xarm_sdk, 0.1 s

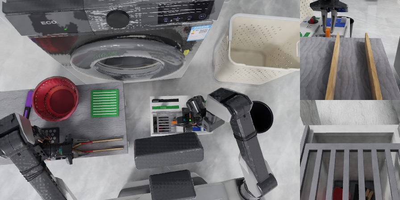R 261 -109 307, 7 58 -81, 99 -10 1, 11. L 202 293 414, -3 -84 -54, -100 4 0, 40. Camera 196 25 1400, 17 -2 -99, -14 -99 0
right.set_servo_cartesian([260.8, -109.2, 307.3, 179.4, -35.9, 84.5])
right.set_gripper_position(108)
left.set_servo_cartesian([202.0, 293.0, 413.6, -179.9, -57.4, -92.3])
left.set_gripper_position(381)

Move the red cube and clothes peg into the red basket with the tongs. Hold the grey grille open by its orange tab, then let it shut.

right.set_servo_cartesian([255.5, -152.0, 306.4, 179.7, -35.1, 83.7])
right.set_gripper_position(16)
left.set_servo_cartesian([201.8, 293.2, 413.6, -179.7, -57.4, -92.4])
left.set_gripper_position(353)
